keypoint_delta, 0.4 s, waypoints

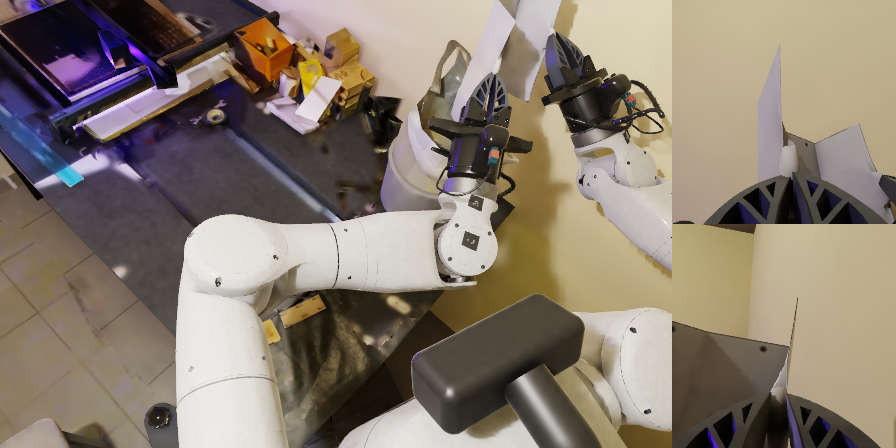R 444 441 641, -51 -42 75, 84 -3 55, 9. L 307 429 516, 17 -40 90, 98 -3 -20, 9. Camera 940, 14 86 49, 99 -17 0

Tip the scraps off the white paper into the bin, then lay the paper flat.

R464465539493570519478569511 L466478544469549522488560516
